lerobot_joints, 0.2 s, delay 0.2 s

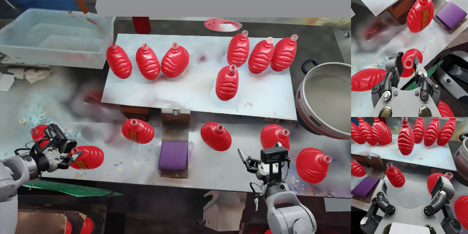R joints -101 -77 91 -122 -76 -3 25, 459 -233 204, 95 16 -25, 16 -99 -1, 121. L joints 81 -49 -103 -88 40 -57 -53, 448 385 167, 52 -52 -67, -71 -70 -1, 24. Camera 245 39 923, 40 0 -92, 1 -100 0
{"right_j1.pos": -101.5, "right_j2.pos": -76.7, "right_j3.pos": 91.2, "right_j4.pos": -121.7, "right_j5.pos": -76.4, "right_j6.pos": -3.4, "right_j7.pos": 25.1, "right_grip.pos": 100, "left_j1.pos": 80.7, "left_j2.pos": -49.0, "left_j3.pos": -103.2, "left_j4.pos": -87.6, "left_j5.pos": 39.7, "left_j6.pos": -57.3, "left_j7.pos": -52.9, "left_grip.pos": 20}

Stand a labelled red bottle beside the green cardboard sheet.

{"right_j1.pos": -101.5, "right_j2.pos": -76.7, "right_j3.pos": 91.2, "right_j4.pos": -121.7, "right_j5.pos": -76.4, "right_j6.pos": -3.4, "right_j7.pos": 25.1, "right_grip.pos": 100, "left_j1.pos": 81.3, "left_j2.pos": -44.0, "left_j3.pos": -97.6, "left_j4.pos": -84.2, "left_j5.pos": 41.9, "left_j6.pos": -57.3, "left_j7.pos": -43.2, "left_grip.pos": 0}
